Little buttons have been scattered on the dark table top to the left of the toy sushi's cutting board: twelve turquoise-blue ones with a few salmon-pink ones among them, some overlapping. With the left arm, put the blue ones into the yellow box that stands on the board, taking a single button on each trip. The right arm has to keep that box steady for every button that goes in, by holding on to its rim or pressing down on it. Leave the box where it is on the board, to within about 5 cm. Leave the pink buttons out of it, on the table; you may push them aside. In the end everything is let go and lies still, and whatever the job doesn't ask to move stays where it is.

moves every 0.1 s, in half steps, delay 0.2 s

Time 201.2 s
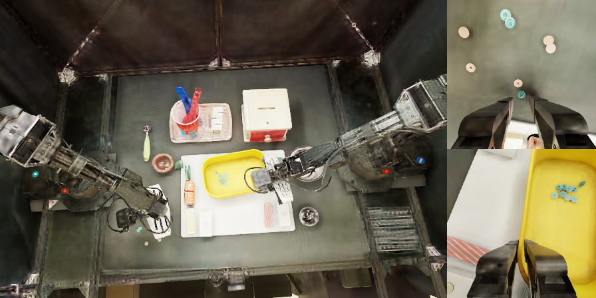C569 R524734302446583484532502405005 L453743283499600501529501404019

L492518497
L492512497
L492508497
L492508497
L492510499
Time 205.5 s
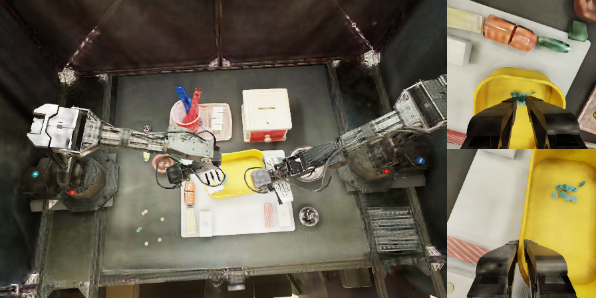C569 R524734302446583484532502405005 L491727314497600501535502406010

L514534503
L508532503
L502528504
L500526504
L502520504
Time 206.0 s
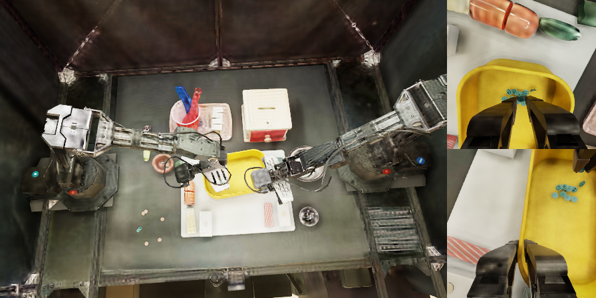C569 R524734302446583484532502405005 L493734314498600501535501406010

L500520504
L498520502
L500520502
L500514500
L498506502
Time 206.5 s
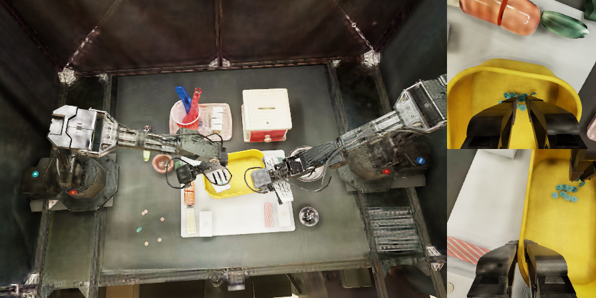C569 R524734302446583484532502405005 L494737315498600501535501406010

L496504500
L496504500
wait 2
L498500500502498500514
L498500500502498500511
L500500500500500500508
hold
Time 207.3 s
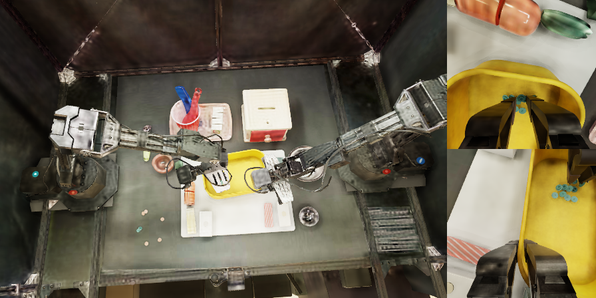C569 R524734302446583484532502405005 L494738315498600501536502407020

hold
hold
L498460496500494500500
L491422491500488500500
L472398474500484496500
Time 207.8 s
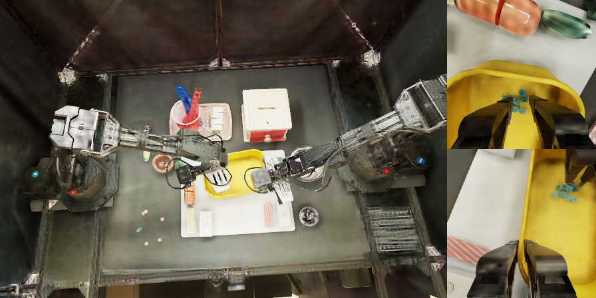C569 R524734302446583484532502405005 L493738315496600501536502407020

L450394455501484494500
L435428444501488494500
L429462440500492498500
L430482446500492498500
L432488448500492498500
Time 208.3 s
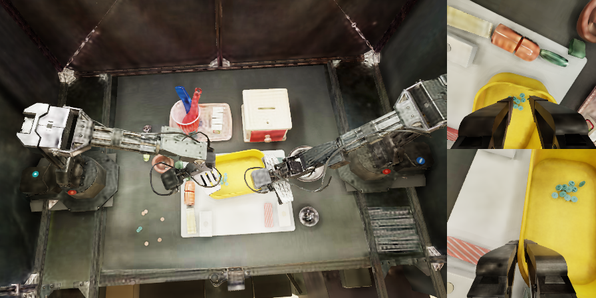C569 R524734302446583484532502405005 L482723308497600501547503412020

L432490448500492498500
L430494448500492498500
L432494448500492496500
L430494450498490498500
L432496450498492498500
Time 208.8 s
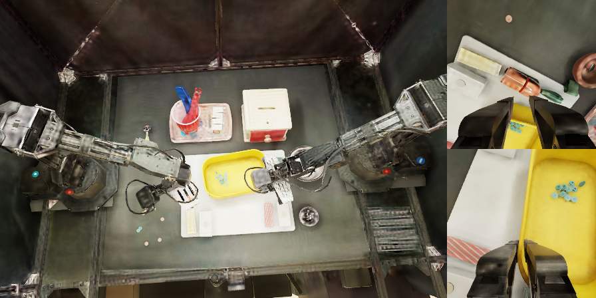C569 R524734302446583484532502405005 L467722298497600501554503416020

L430496450500492498500
L430498448500492498500
L430498450500492500500
L430506452500492500500
L430514452500492500500
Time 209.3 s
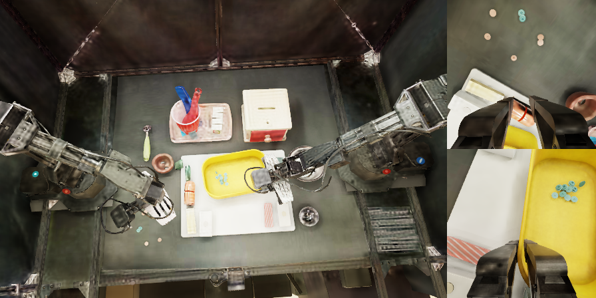C569 R524734302446583484532502405005 L451721287498600501561502421020

L432518450500492500500
L438534456500492500500
L443548461500492500500
L451552466500492500500
L468536475
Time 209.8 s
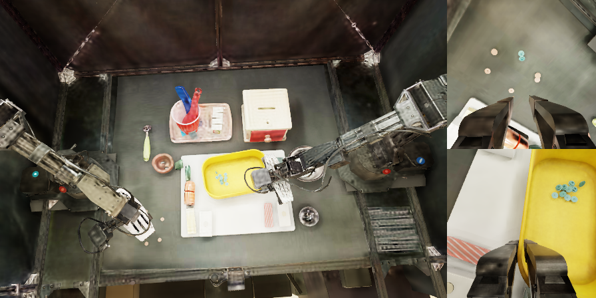C569 R524734302446583484532502405005 L438726278498600501567502426020

L481538486500496500500
L490542495
L490544495500494502500
L492538495
L492532495
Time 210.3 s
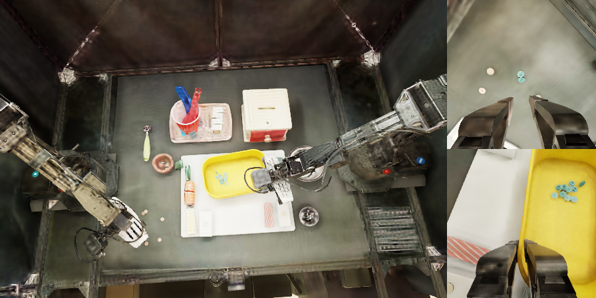C569 R524734302446583484532502405005 L433735275499600500570501428020

L492526495502496500500
L492522495
L492522497
L494522497
L494522497502498502500
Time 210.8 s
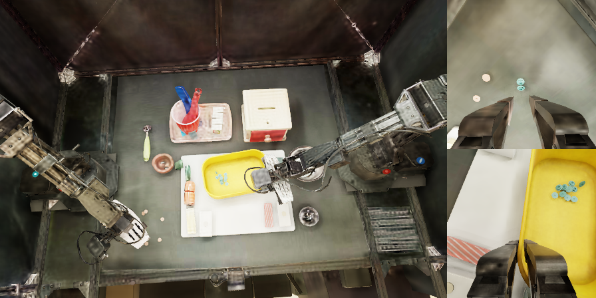C569 R524734302446583484532502405005 L433739275499600500571501430020

L496516498
L494510499
L494508499
L494506499
L496506498
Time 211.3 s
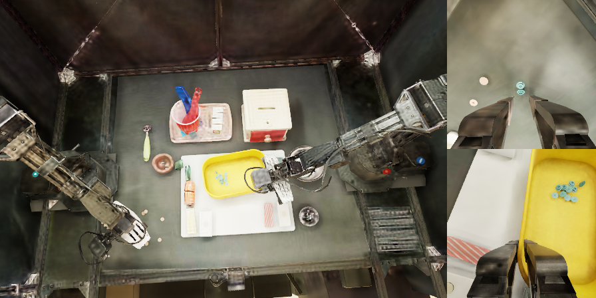C569 R524734302446583484532502405005 L432741275499600501572501431020

L496506498
L494506497
L496504498
L496504498
L496504498
L496504498
L496506498
L496504498
L494504497
L496504498
L496504498
L496504500
L498510498
L500516496
L500514496
L498516498
L496518500
L496514500
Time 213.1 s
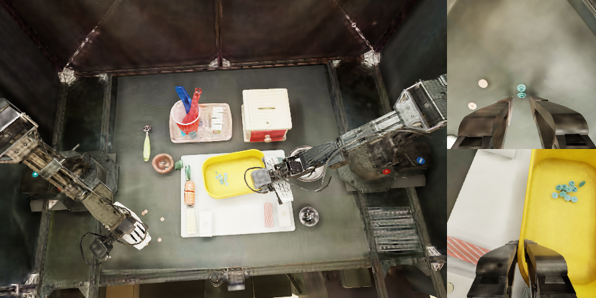C569 R524734302446583484532502405005 L433743274499600501572501431020

L496510500
L496506500
L496506500
L496506498
L496506500
L496506500
L496506500
L496506498
L496506498
L496506500
L496506500
L496506500
L496506500
L496506500500500500480
L496506500500500502480
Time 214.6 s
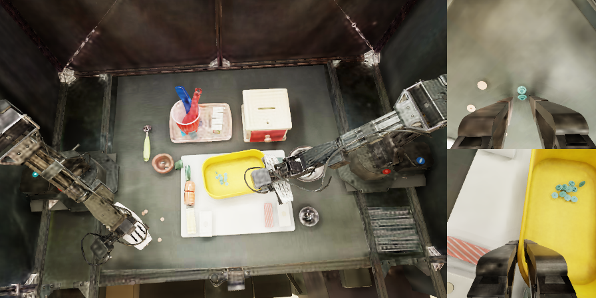C569 R524734302446583484532502405005 L433744274499600501572501431015

L496506500500500502492
L496506500500500502492
L496506498500500502492
L498472500500504502492
L500438500502508502492
L523404508500508500492
L547390518498510498492
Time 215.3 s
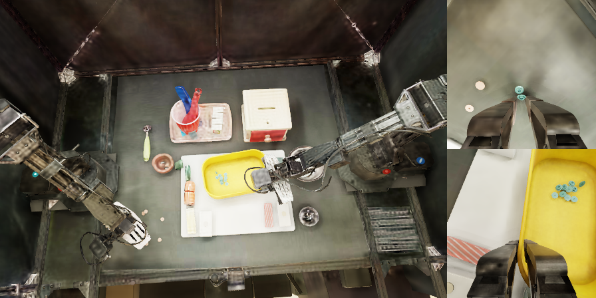C569 R524734302446583484532502405005 L432738275497600502570503429009

L562410531498506498492
L569432536498504498492
L569448536498504498492
L548466522
L550482524500502498492
